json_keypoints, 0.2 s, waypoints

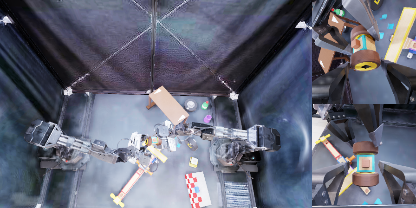R 26 -19 247, -12 76 -64, 99 15 0, 57. L 19 22 257, 46 -61 -64, -72 16 -67, 51. Camera -228 6 1245, 42 -3 -91, 1 -100 3
{"right": {"points": [40.2, -110.5, 322.8, -11.7, -24.6, 246.7, 64.0, -13.3, 246.4]}, "left": {"points": [-36.2, 95.3, 334.0, -6.5, 27.2, 233.3, 44.9, 16.1, 281.0]}}

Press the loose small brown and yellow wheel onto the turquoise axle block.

{"right": {"points": [40.7, -119.8, 333.6, -12.1, -34.8, 256.8, 64.6, -23.0, 256.3]}, "left": {"points": [-35.8, 95.9, 333.8, -1.8, 26.2, 237.7, 40.2, 17.1, 276.6]}}
